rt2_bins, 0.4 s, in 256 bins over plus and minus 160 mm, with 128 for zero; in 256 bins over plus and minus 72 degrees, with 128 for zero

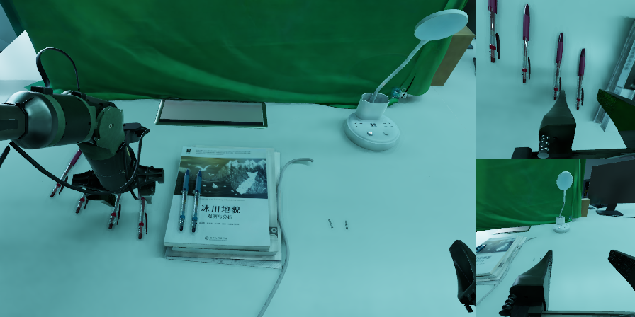R 182 -304 161, 97 -4 -23, -5 -100 -7, 100. L 327 243 51, 14 3 -99, 16 -99 -1, 60. Camera 5 53 518, 68 -2 -73, 2 -100 4

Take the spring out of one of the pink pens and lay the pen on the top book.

0 128 128 128 128 128 128 0 130 127 124 128 129 128 188
